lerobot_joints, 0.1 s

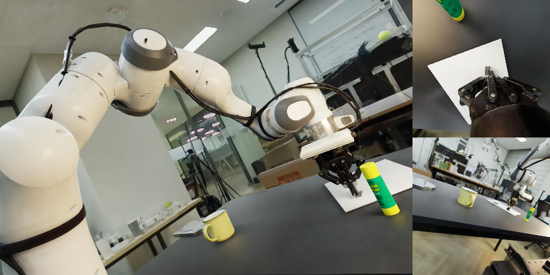R joints 6 51 -23 -91 28 138 -39, 669 -163 20, 0 0 -100, -16 99 0, 2. Camera -86 -463 286, 72 69 7, 64 -63 -44
{"j1.pos": 6.2, "j2.pos": 51.4, "j3.pos": -23.0, "j4.pos": -91.2, "j5.pos": 28.0, "j6.pos": 137.8, "j7.pos": -39.0, "grip.pos": 2}

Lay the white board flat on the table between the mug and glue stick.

{"j1.pos": 7.2, "j2.pos": 49.1, "j3.pos": -24.3, "j4.pos": -92.4, "j5.pos": 26.7, "j6.pos": 136.1, "j7.pos": -38.5, "grip.pos": 0}
